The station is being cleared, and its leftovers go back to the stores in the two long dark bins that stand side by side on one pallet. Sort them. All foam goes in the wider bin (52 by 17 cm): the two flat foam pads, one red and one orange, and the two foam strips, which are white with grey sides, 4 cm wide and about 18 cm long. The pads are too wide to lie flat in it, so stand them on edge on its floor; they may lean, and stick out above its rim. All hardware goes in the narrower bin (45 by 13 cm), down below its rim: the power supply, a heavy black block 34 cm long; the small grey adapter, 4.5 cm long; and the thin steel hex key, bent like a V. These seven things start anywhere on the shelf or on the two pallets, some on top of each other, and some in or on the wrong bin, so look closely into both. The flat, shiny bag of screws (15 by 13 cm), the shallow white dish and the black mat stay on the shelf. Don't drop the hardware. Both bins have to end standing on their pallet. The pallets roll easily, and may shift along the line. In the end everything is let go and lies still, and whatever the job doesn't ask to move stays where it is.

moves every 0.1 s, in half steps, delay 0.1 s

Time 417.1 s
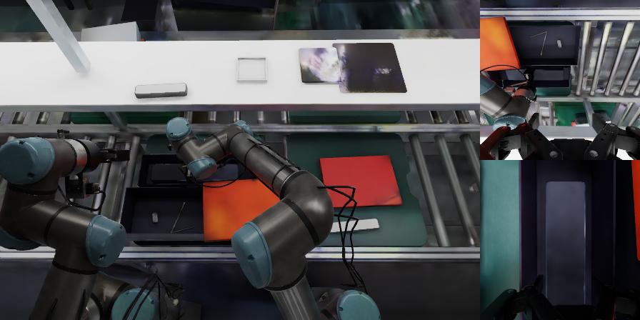C563 R450772375501600500501500400079 L410680347500587549400500500088

R499476503
R498486501
R498492501
R498494501
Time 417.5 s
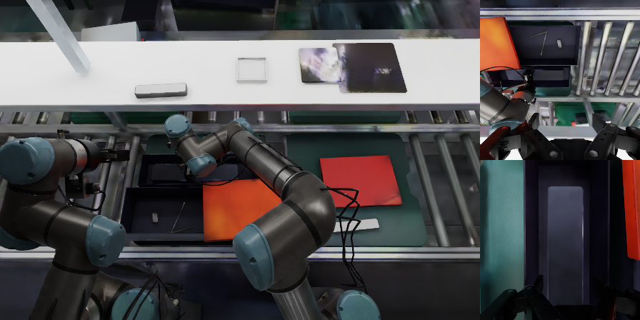C563 R450770375501600500501500400079 L410680347500587549400500500088

R498496501
hold
hold
hold
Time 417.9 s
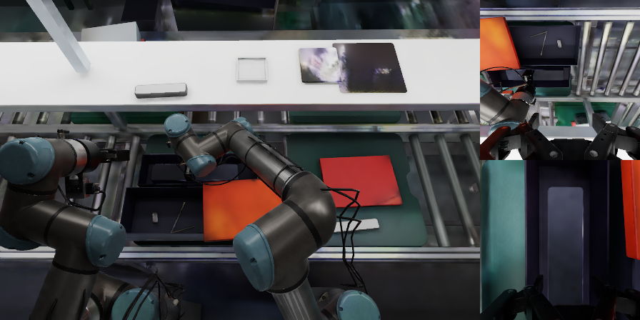C563 R450769376501600500501500400079 L410680347500587549400500500088

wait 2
R539470508500496500500
R627402518498490501500
R714342515497482499500
R697358510497484499500
R691368498497484499500
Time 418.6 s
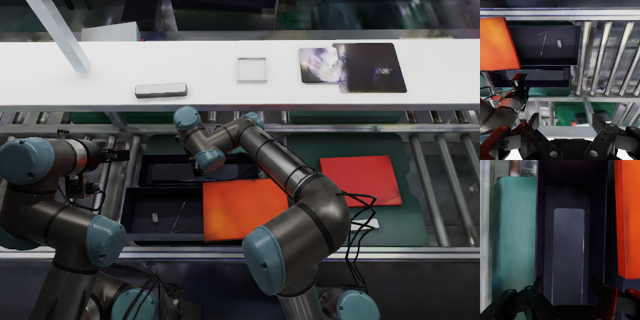C563 R466757378501600500505500400079 L410680347500587549400500500088

R629414493498490501500
R583448493498494501500
R546472494
R524488495
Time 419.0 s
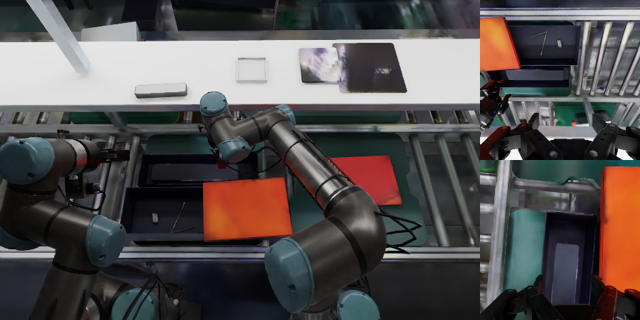C563 R480746377500600500509499400079 L410680347500587549400500500088

R512496497
R505500497
hold
hold
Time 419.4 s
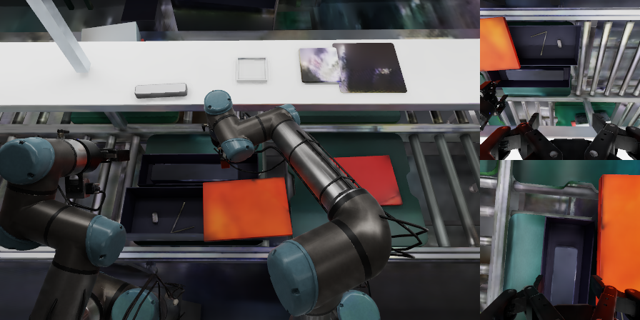C563 R482746377500600499509499400079 L410680347500587549400500500088

R523508507
R582522524
R668542539500502500500
R763566544502504499500
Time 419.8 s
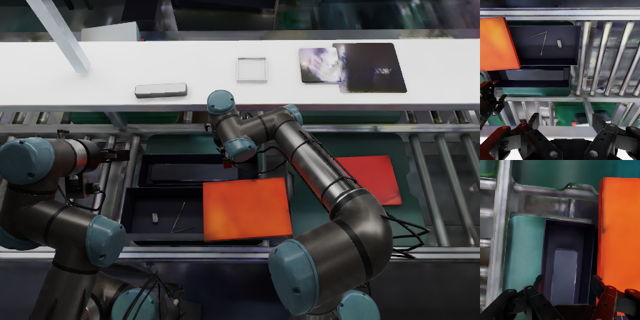C563 R488747379500600499509499400079 L410680347500587549400500500088

R730558535
R784572514
R713554503
R761568478502504499500
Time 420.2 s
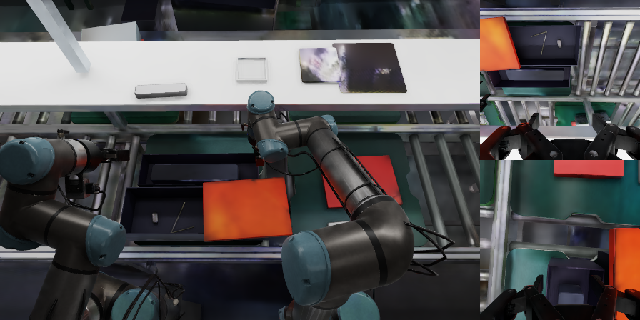C563 R519755383500600499508499400079 L410680347500587549400500500088

R697552477
R733566452
R742572428502506499500
R695558436
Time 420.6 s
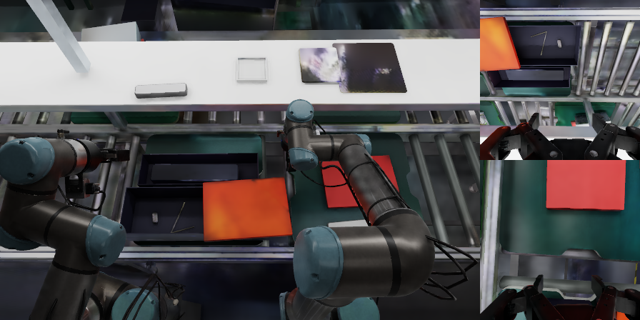C563 R546762379500600500507500400079 L410680347500587549400500500088

R679556426
R635544435
R593530453
R556520470
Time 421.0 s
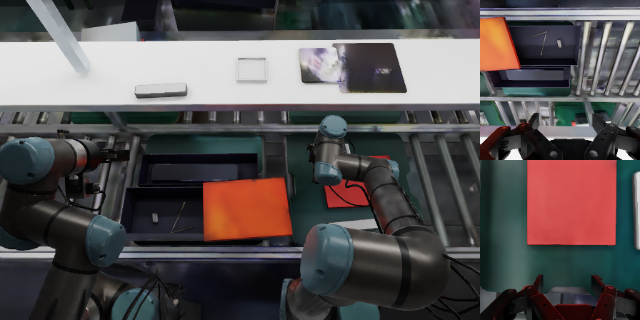C563 R567769370500600500505500400079 L410680347500587549400500500088

R530510484
R515504493
R508502498
R504500500
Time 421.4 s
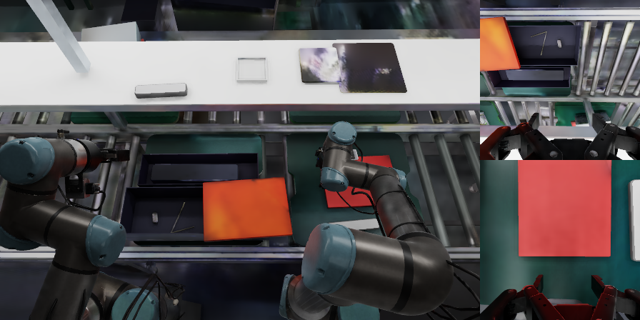C563 R570770368500600500505500400079 L410680347500587549400500500088

hold
hold
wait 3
R498512501500500500507
R499524503500500500507
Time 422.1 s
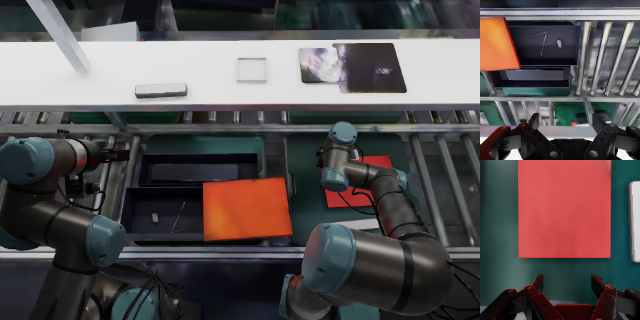C563 R571770368501600500505500400079 L410680347500587549400500500088

R501536502500500500507
R500546500498500501507
R502550499
R501550497
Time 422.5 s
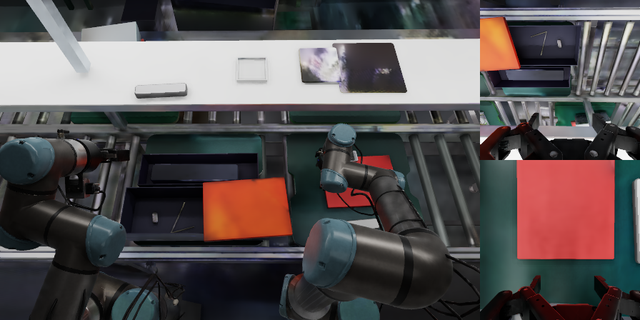C563 R571774369501600500505500400086 L410680347500587549400500500088

R501550497
R501550497
R499552498
R499552498
